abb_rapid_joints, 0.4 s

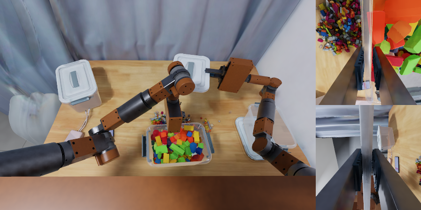R joints 134 -84 -56 -48 71 106 2, 577 -229 298, 22 98 0, -6 2 -100, 11. L joints -124 -120 150 -81 -25 123 10, 357 -52 203, -11 0 -99, -99 -6 11, 10. Torso joints 222. Base. Camera 64 -2 783, 57 0 -83, 0 -100 0
T_ROB_R: MoveAbsJ [133.9,-84.3,-56.1,-47.8,70.7,106.1,2.1], vmax, fine, tool0;
T_ROB_R: g_MoveTo 11.0;
T_ROB_L: MoveAbsJ [-123.5,-119.6,149.5,-81.2,-25.1,122.8,10.4], vmax, fine, tool0;
T_ROB_L: g_MoveTo 10.5;
Set_torso [221.9];
Set_base [0.0,0.0,0.0];

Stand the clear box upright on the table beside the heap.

T_ROB_R: MoveAbsJ [133.9,-84.2,-56.4,-47.8,70.9,106.0,-1.5], vmax, fine, tool0;
T_ROB_R: g_MoveTo 0.0;
T_ROB_L: MoveAbsJ [-123.8,-119.8,149.4,-81.4,-25.2,123.1,10.3], vmax, fine, tool0;
T_ROB_L: g_MoveTo 0.0;
